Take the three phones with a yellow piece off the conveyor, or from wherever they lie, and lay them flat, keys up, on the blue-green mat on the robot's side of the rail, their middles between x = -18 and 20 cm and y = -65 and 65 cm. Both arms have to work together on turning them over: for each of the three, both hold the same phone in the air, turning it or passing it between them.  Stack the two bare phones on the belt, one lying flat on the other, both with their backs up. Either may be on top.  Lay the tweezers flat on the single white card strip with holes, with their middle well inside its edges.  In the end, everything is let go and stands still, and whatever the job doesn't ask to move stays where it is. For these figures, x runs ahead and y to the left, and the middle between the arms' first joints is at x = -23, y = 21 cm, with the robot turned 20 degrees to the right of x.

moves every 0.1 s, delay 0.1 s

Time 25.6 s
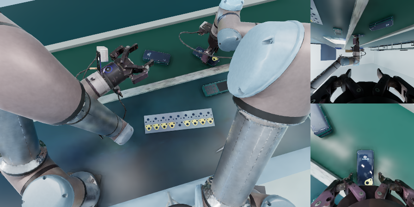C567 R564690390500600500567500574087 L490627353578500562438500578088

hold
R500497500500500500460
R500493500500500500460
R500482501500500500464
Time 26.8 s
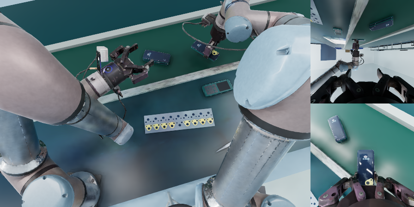C567 R559677388487599499560508580058 L490627353578500562438500578088

R443460475501474542490
R441459474501473543490
R441458474502472544490
R441456475502472545490
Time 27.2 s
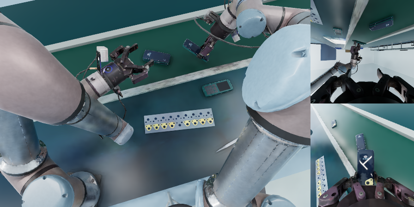C567 R545669382456589493536525590058 L490627353578500562438500578088

R441456475502472545490
R441458475501472545490
R441458474501473545490
R442458474501473545490
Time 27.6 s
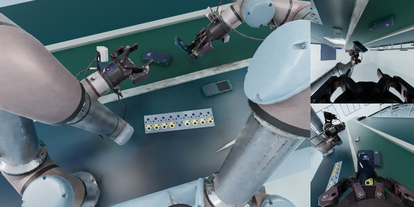C567 R531659375429568479502531595058 L490627353578500562438500578088

R441458474501473545490
R442458474501473545490
R443458474501473545490
R446461476501475542490
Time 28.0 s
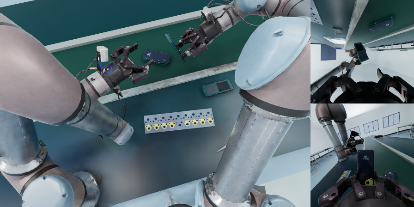C567 R517649369416538461468524592058 L490627353578500562438500578088

R450463477501476540490
R458469481500481533490
R465474484500484527490
R476481489500489519490
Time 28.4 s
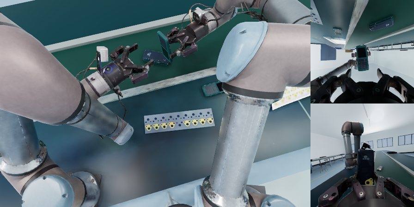C567 R505641363418511444445509583058 L490627353578500562438500578088

R484487493500492513490
R491492496500495508490
R495495498500497504490
R497497499
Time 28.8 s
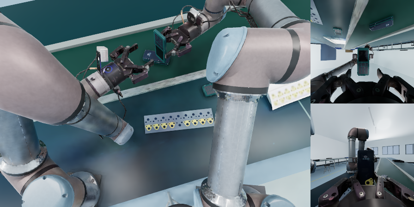C567 R500638361422501438438501578058 L490627353578500562438500578088

R498498499
hold
hold
hold
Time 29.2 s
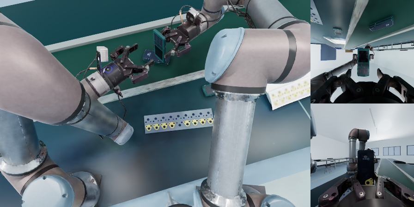C567 R499637361422500437437500578058 L490627353578500562438500578088

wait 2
L505499503
L509497506
L517497513
L523497518
L526498521
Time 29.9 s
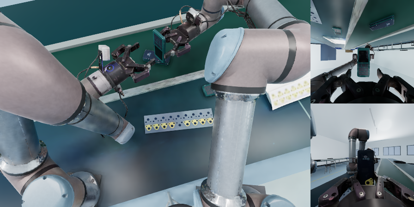C567 R499637361422500437437501578058 L492627354578500562438500578088

L528499523
L525501521
L522501518
L516501513
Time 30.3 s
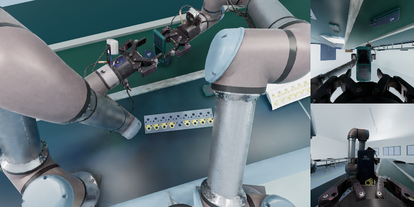C567 R499637361422500437437501578058 L499626360578500562438500578088

L512501509
L507501505
L504501503
L502501502
